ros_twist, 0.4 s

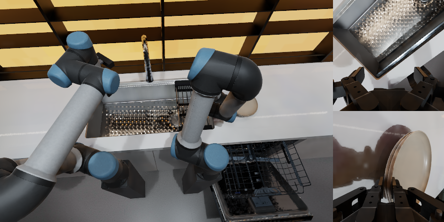R 373 -444 44, 2 -69 -72, -1 -72 69, 12. L 334 256 316, -1 3 -100, -65 -76 -1, 85. Camera -197 -16 1027, 48 -3 -87, -7 -100 0

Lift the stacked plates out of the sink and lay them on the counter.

right_twist: {linear: {x: 0.000, y: -0.002, z: -0.009}, angular: {x: -0.03, y: 0.00, z: 0.00}}
right_gripper: {position: 0.000}
left_twist: {linear: {x: 0.000, y: 0.000, z: 0.000}, angular: {x: 0.00, y: 0.00, z: 0.00}}
left_gripper: {position: 0.085}
